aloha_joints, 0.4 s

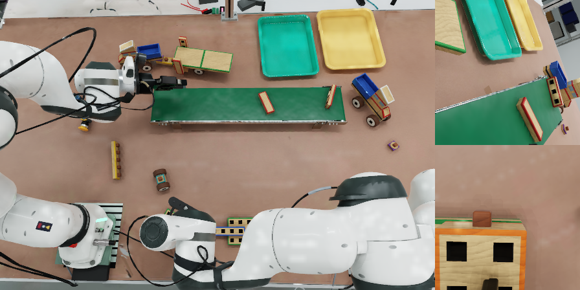R joints 99 43 -9 -91 8 132 115, -33 168 66, -1 -2 -100, -46 -89 2, 0. L joints -11 16 -8 -134 -104 125 82, 499 175 176, 19 -91 -37, -30 -41 86, 55. Camera -22 4 1024, 31 4 -95, 1 -100 -4
[-0.184, 0.282, -0.138, -2.334, -1.815, 2.179, 1.425, 0.62, 1.730, 0.749, -0.151, -1.580, 0.141, 2.296, 2.014, 0.00]

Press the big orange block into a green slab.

[-0.184, 0.282, -0.138, -2.334, -1.815, 2.179, 1.425, 0.62, 1.734, 0.811, -0.150, -1.574, 0.120, 2.326, 2.019, 0.00]
